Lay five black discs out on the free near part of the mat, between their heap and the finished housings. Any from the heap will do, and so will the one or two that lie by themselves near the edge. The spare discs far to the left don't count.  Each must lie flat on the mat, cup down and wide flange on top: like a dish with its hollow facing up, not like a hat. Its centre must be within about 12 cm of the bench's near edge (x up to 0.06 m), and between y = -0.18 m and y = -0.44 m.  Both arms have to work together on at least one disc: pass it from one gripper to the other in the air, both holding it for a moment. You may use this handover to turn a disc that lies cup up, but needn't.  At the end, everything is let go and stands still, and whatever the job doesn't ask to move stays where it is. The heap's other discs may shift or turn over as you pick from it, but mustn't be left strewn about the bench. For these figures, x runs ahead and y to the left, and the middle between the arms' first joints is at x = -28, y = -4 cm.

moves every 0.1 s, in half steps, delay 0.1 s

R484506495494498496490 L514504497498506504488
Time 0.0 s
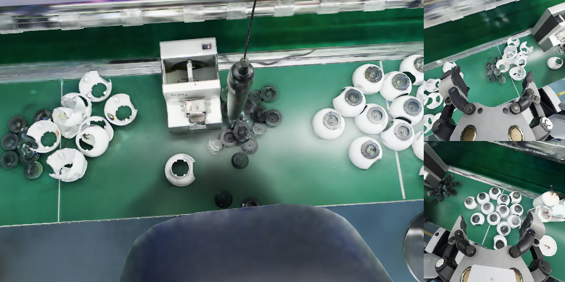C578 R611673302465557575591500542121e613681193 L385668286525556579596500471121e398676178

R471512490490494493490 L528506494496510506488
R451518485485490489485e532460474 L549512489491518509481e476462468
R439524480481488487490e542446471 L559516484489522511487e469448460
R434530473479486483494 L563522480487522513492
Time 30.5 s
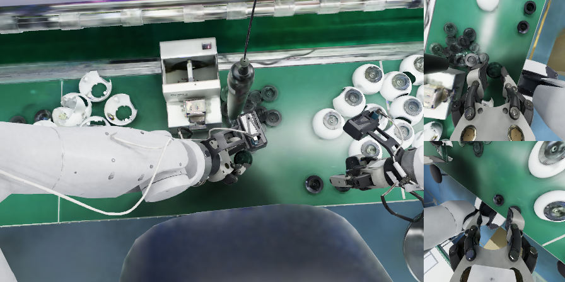C578 R564703275441581505574551544054e626595223 L516704284563575519535494406026e428593261

R468476506486512535500 L500478494504508474490e450526497
R468480504486512535500 L500478494506508472490e452528497
R468480502486512535500 L503476492506508472490
R466482502484512535500 L501478492504510474490
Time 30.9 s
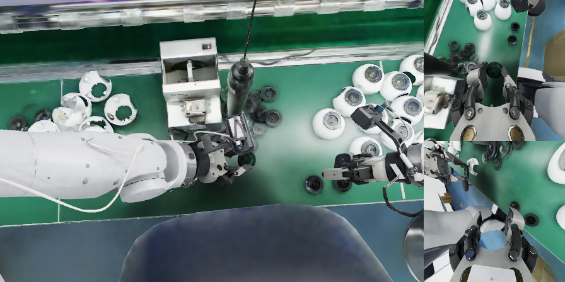C578 R557697276423563504561573531054e630602222 L517698283578560517527493404026e420597260

R466482502484512535500 L502478494504510472490
R464482502486514535500 L500478498506508472490
R464482502486514535500 L500480496506508474490
R464482500483512537500 L502478496506508474490
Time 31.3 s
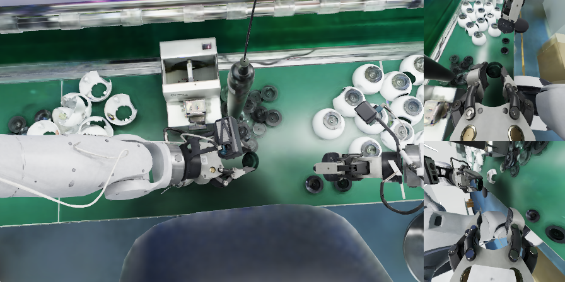C578 R550692277410543506543589518054e633612222 L518692281590542512517492402026e414603260

R464482500483512537500 L504478496506508472490e476540500
R464482502483512537500 L504480496506508472490e480542503
R462482501485512537500 L506478498506508472490
R462482501485514537500 L508476497506508474490
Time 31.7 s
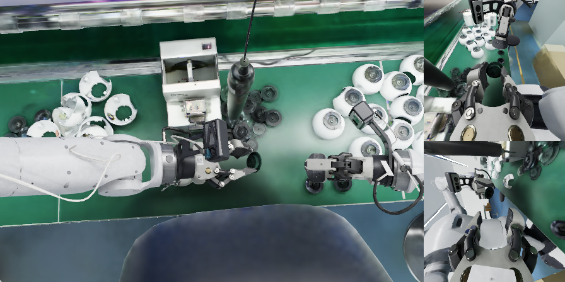C578 R543688278402519511520598505054e635626219 L519687280597523508509495401026e411610260

R462482501484512535500 L508478497506508474490
R476490500491506521500 L504488498503506484490
R480490503493508520500 L506492500501504488490
R478490502491508521500 L510486497503506484490e525508514
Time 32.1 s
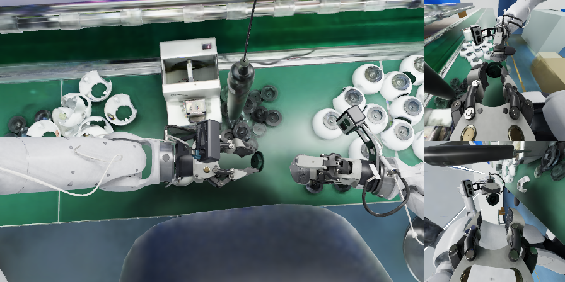C578 R537685278401501517500600496054e635642213 L520683279600508503503497400026e411615261

R478492499491506521500 L508490497503506484490e529506516
R482492499495504516500 L504498496503504490490
R486496501495504514500 L504498498503502492490
R488496499493504512500 L506498498503502492490
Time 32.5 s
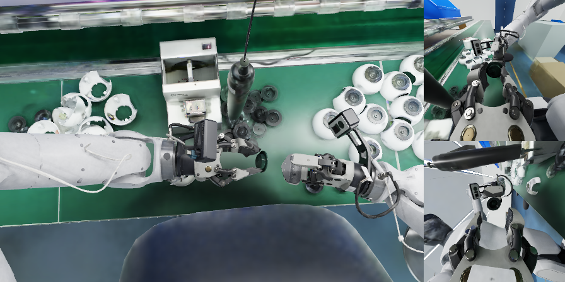C578 R533683279403489521487599492054e634650210 L522680279600497500500499400026e415617264

R488498499493504512500 L506496498503504492490e527502512
R488498499495504512500 L506496498503504492490e533498512
R488498499495504512500 L506500500502504494490
R492498499495502508500
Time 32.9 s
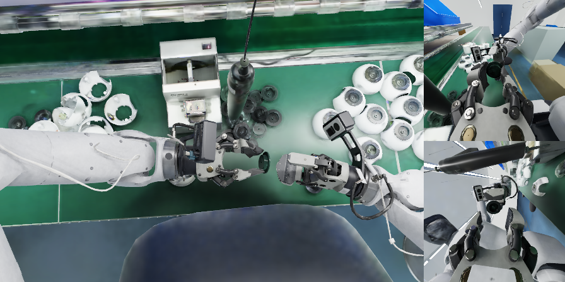C578 R531682279405483524479597489054e632655208 L523679278600491497498500400026e418618265

R494500500498502506500 L502502498500500496490
R496500500 L504500496e524494508
R496500498 L504500498e524492508
hold
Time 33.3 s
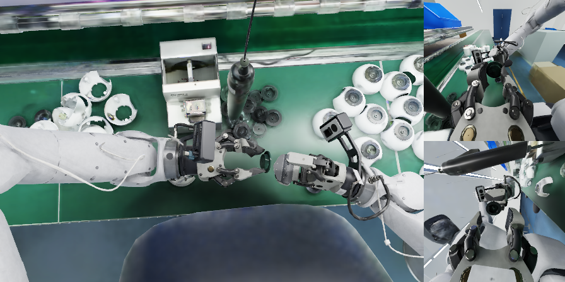C578 R530682279406480526476596488054e631658207 L524679278599489497497500400026e420618266

hold
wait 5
R494500498
R488498497
R482494497
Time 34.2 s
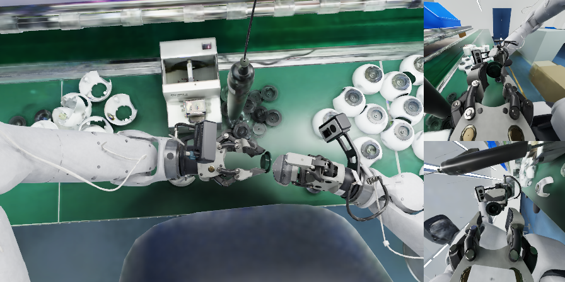C578 R529682279406480526476596488054e631658207 L524679278599489497497501400026e422618266

R480492499
R482492499
R486494501
R492496501
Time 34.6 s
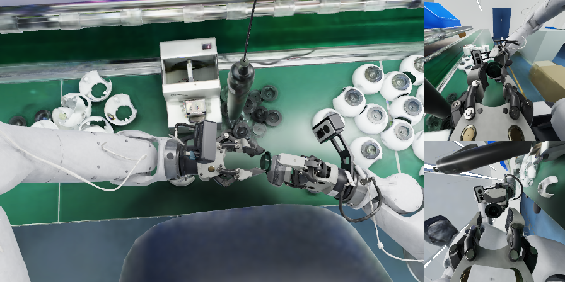C578 R526681278406480526476596488054e630660207 L524679278599489497497501400026e422618266

R492496501
R490498499
R490498499
R492498501
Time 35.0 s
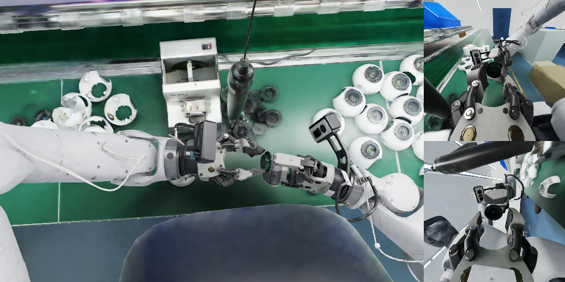C578 R524680278406480526476596488054e630661207 L524679278599489497497501400026e422618266

R494498502
R496498500
R498498500498500500493
R498500500498500500493
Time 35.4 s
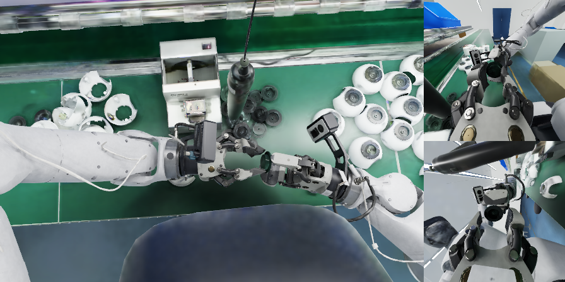C578 R523680278406479526476596488053e629661207 L524679278599489497497501400026e422618266

R498500500500500500488
R500502500500500500491
R500500502500500500486
R500500502500500500490
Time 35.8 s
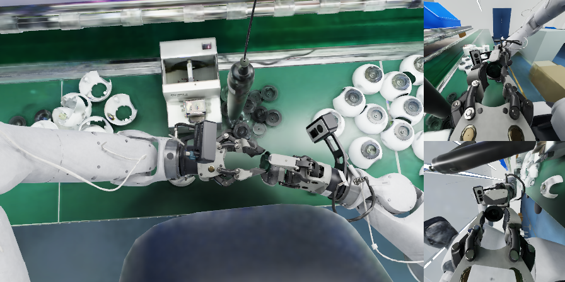C578 R523680278406479526475596487041e629662207 L524679278599489497497501400026e422618266

R500500500500500500491
R500500500500500500491
R500500500500500500491
hold
L500500500502502500514
L500500500502502500512
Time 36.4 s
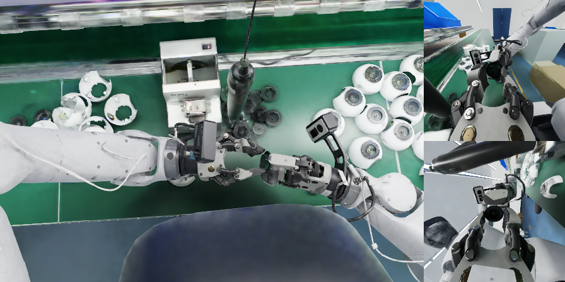C578 R522680278406479526475596487040e629662207 L524679278599489497497501400027e422618266

L500500500500500500509
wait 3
R504502500 L496500500
R506502500 L494498500
R514506499500498496490 L486496501
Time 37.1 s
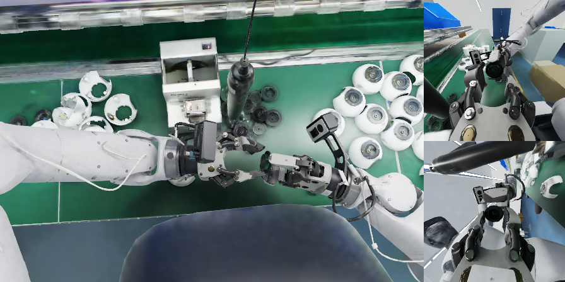C578 R523680278406479526475596487040e630661207 L523679278599489497497501400037e421617266

R520508497502498494490 L480494501
R524510498511492483490 L474492502
R524514496516488473490 L470490502e488482493
R524514500518486469490 L470490502
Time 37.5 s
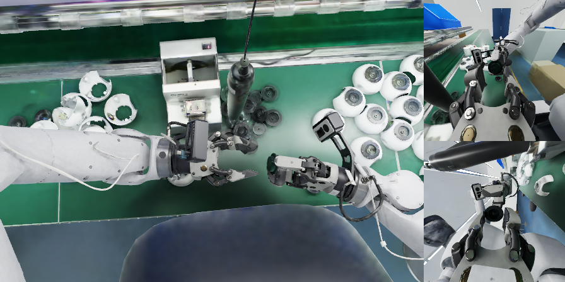C578 R527682278403486522484598490040e631657208 L519677279599489497497501400037e419616265

R522516498518484467490 L470492500
R522516500520484467490 L470490500
R522516498520484467490 L470490502
R520518497520484467490 L470490502
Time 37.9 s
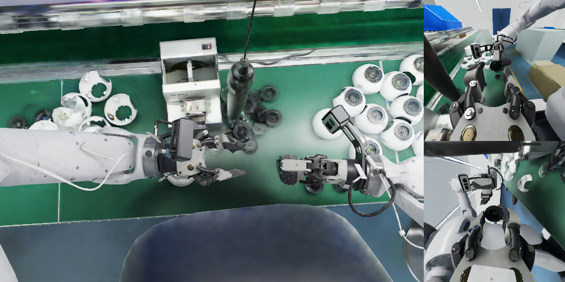C578 R531686277401506510507600503040e634648212 L514675279599489497497501400037e416613263

R516518497520484467490 L470490502e467496484
R514516497520484467490 L470490502e463498481
R512516495520484467490 L472488504
R512516495520484469490 L474488502
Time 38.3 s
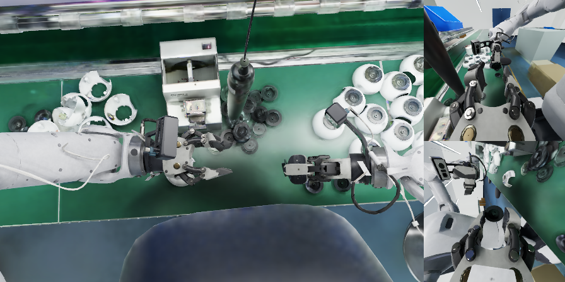C578 R535691276404530501529594518040e635643214 L508674279599489497497501400037e410611261

R510518495520484469490 L472488500
R508520497520484469490 L472490500e469500482
R506518496520484469490 L476492500e467504480
R504516496520484469490 L484492503
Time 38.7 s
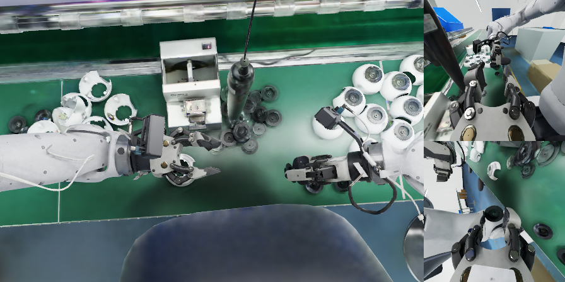C578 R537696275414552496547581535040e635642216 L502672279599489497497501400037e406610258

R502516494520484471490 L490496499
R500518494520484471490 L496498500
R500520494518484471490e487542509
R498518496518484471490e485546513
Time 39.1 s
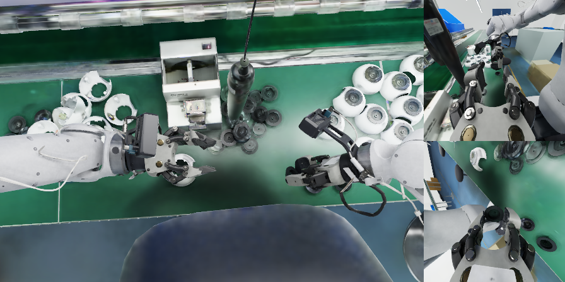C578 R540702274430571496560562551040e634646217 L501671279599489497497501400037e404610256

R496516498520484471490 Le488508493
R494516496520482471490 Le488510493
R494518494520482471490
R492518495518482471490
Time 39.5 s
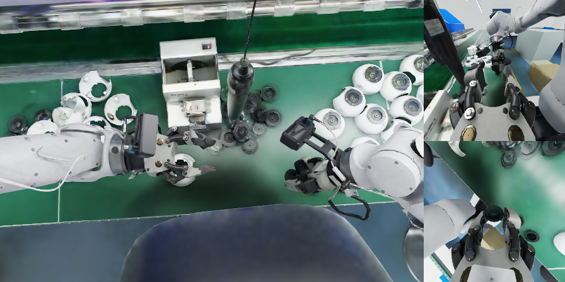C578 R541707273449586500565539565040e631654221 L500671279599489497497502400037e403611255

R492520493518482471490
R490518495520484473490e481518539
R492520493518484471490e481510541
R496520498516484473490
